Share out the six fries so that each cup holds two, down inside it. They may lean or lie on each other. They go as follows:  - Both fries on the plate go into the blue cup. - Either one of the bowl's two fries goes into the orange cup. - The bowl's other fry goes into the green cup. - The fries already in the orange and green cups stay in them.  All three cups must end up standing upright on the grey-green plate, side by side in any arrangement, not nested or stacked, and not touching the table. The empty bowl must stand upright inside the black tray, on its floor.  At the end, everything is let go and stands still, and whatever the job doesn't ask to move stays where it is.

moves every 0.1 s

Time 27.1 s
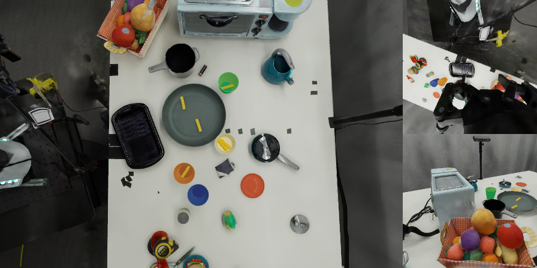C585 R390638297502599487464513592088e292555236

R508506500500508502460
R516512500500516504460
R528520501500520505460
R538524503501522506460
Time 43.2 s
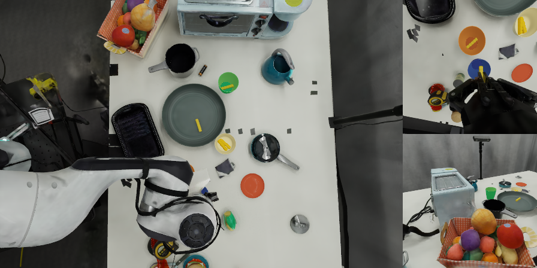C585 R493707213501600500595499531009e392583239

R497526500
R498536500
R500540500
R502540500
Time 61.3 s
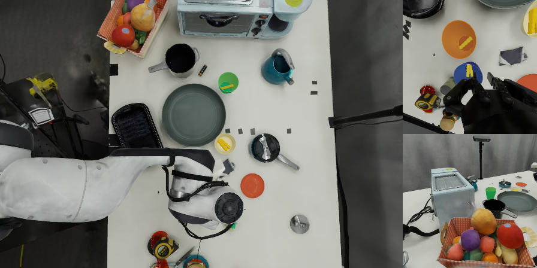C585 R500720217489599495593513535037e402603240

hold
R499499498
R498499498
hold
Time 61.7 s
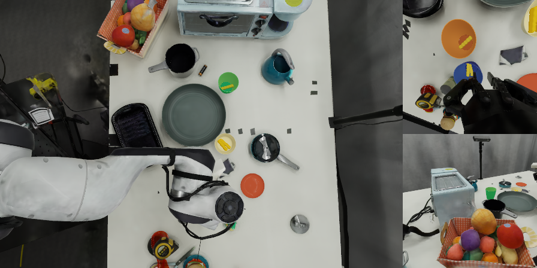C585 R500720217488599494593513535037e402603241

hold
hold
hold
hold
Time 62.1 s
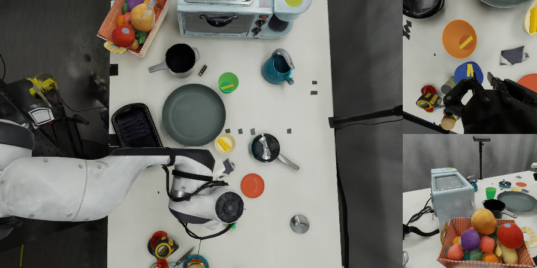C585 R500720217488599494593513535037e402603241

hold
R500500501501499500464
R500500501501499500464
R500500501501499500466
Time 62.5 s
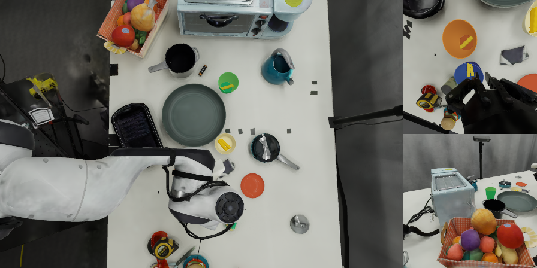C585 R500720217488599494593513535018e402603241

R500500501501499500477
R500500501501499500487
hold
hold
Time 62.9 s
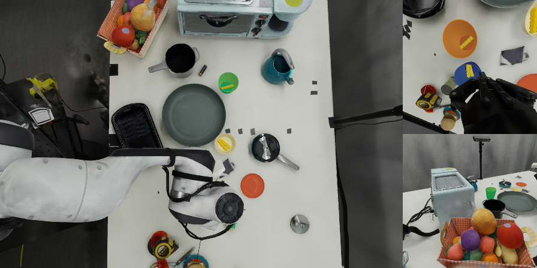C585 R500720217488599495593513535003e402603240

hold
hold
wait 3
R500491500
R500483500
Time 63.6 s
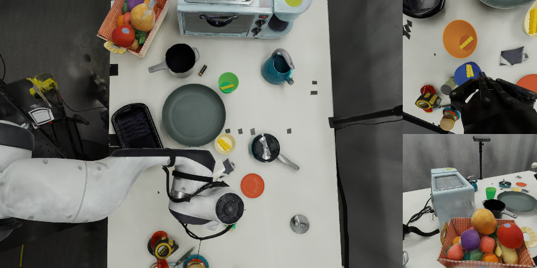C585 R500720217488599495592513536003e402602240

R500465502
R498449503
R496439508
R493435512
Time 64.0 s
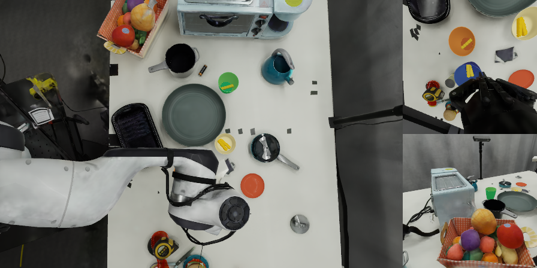C585 R502708218488599496592512536003e400598241

R490442520
R487451526
R483464535
R481474540
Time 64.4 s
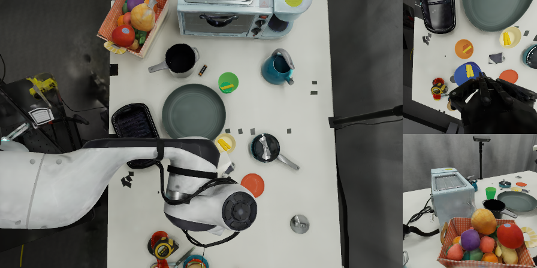C585 R502693225489599497592512538003e396590243

R479486545498502501497
R478493547498503501497
R480498536498503500497
R481503535498503500497
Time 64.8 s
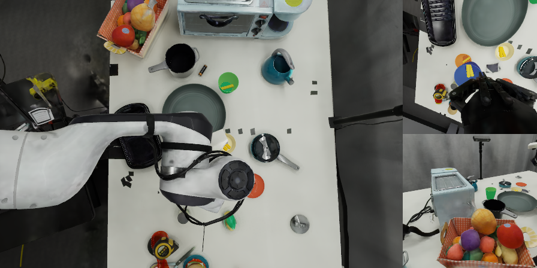C585 R499690239487599497592513538003e394586248

R482508535498503499497
R484511537498503498497
R484514541498502498497
R484515543498502498497
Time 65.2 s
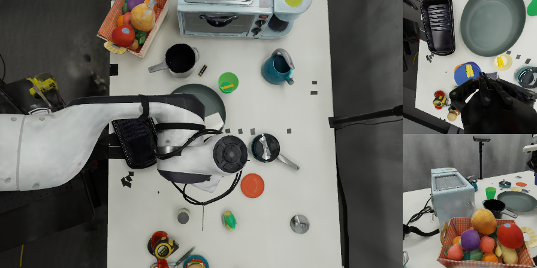C585 R496694250486599497592514538003e393585252

R484516543498502498497
R487511531498503498497
R488512530498503497497
R489513531498503497497
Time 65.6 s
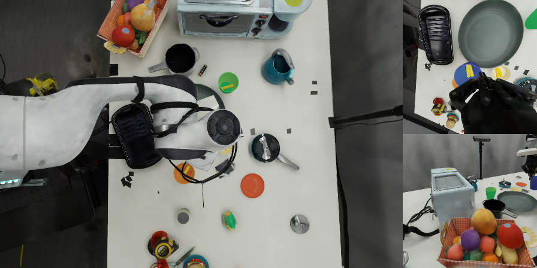C585 R493698262486599496592514538003e393585257

R488516536498502497497
R490514529498502498497
R490516531498502498497
R491518533498503497497
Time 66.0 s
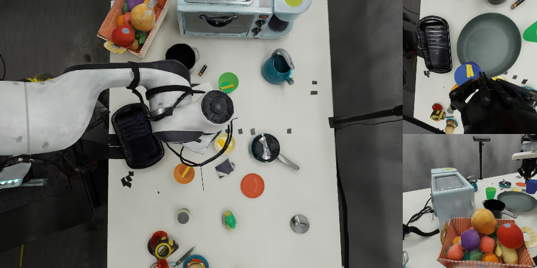C585 R490701273486599496591514538003e392585260

R492521537498503497497
R493519529498503497497
R493520530498502497497
R494521531498502497497
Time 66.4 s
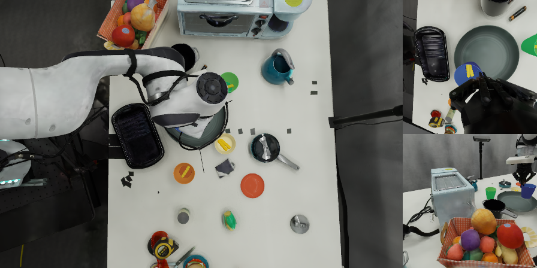C585 R488706283486599496591514538003e392587264

R494521533499503497497
R495518526499503497497
R497517523498503497497
R498515519498503498497
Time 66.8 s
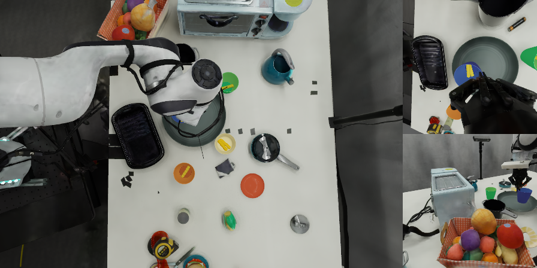C585 R485710292486599496591514538003e392589267

R500514517499503498497
R502513516499502497497
R503512514499502497497
R504511512499503497497
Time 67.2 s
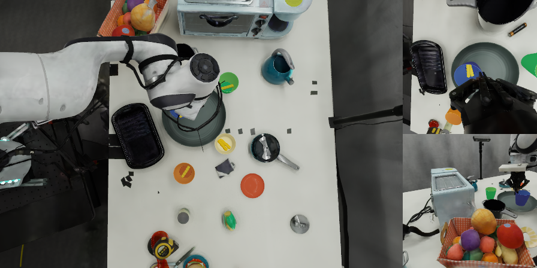C585 R484713296486599496591515538003e392591269

R504511511499503497497
R504511510499503497497
R504512510499503497497
R504512509499502497497
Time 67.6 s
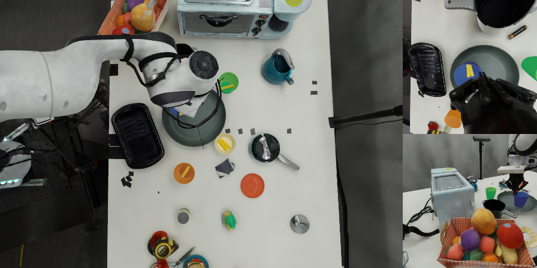C585 R484715298486599496591515538003e393592270

R504510507499502497497
R505507506499503497497
R505505504499503497497
R505504503499503497497
